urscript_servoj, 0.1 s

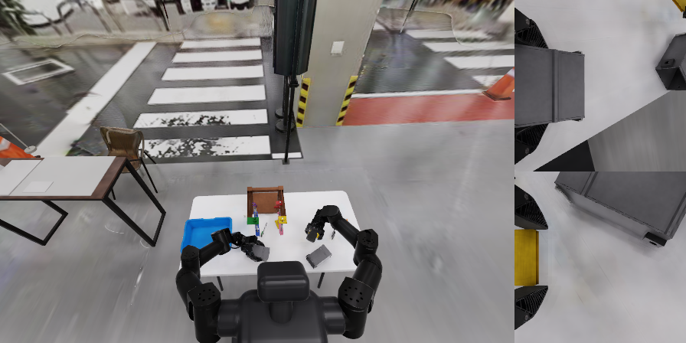R joints -63 -40 84 -58 32 -35 59, 485 -293 46, 0 -1 -100, 54 84 0, 66. L joints -52 36 -89 -66 23 -11 -49, 383 44 22, -18 -68 -71, -96 26 -1, 72. Camera -84 47 1376, 65 1 -76, -2 -100 -3
servoj([-1.1046, -0.7026, 1.4712, -1.0084, 0.5517, -0.6078, 1.0364]) # right
rq_move(95) # right
servoj([-0.9006, 0.6221, -1.5538, -1.1585, 0.4084, -0.1896, -0.8624]) # left
rq_move(78) # left

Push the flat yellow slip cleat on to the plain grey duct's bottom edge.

servoj([-1.1086, -0.7028, 1.4741, -1.0140, 0.5673, -0.6193, 1.0254]) # right
rq_move(193) # right
servoj([-0.9005, 0.6208, -1.5530, -1.1606, 0.4085, -0.1900, -0.8608]) # left
rq_move(178) # left
